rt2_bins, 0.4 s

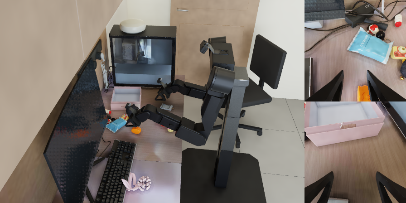R 366 -185 62, 76 -12 -64, -13 -99 3, 73. L 504 159 79, 74 -9 -66, -12 -99 1, 39. Camera 169 1561 1217, 11 -82 -56, -99 -13 0

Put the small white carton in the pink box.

0 90 151 123 136 163 110 66 160 93 131 127 135 116 157
